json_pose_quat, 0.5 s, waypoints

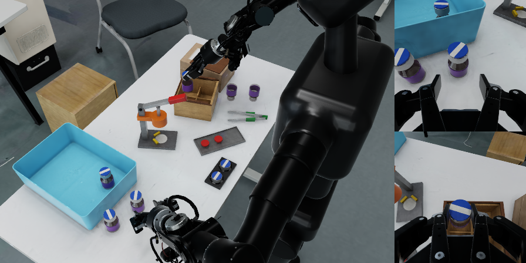R 505 -157 178, 57 23 -79, 32 -95 -5, 36. L 361 326 68, 69 -33 -64, -43 -90 0, 61. Camera -55 756 1068, 33 -58 -75, -86 -50 1
{"right": {"position": [0.505, -0.157, 0.178], "rotation": [0.075, -0.933, -0.148, -0.318], "gripper": 0.036}, "left": {"position": [0.361, 0.326, 0.068], "rotation": [0.093, 0.884, -0.200, 0.413], "gripper": 0.061}}

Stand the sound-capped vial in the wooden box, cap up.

{"right": {"position": [0.506, -0.158, 0.164], "rotation": [0.074, -0.935, -0.134, -0.319], "gripper": 0.031}, "left": {"position": [0.369, 0.327, 0.062], "rotation": [0.089, 0.885, -0.195, 0.413], "gripper": 0.062}}
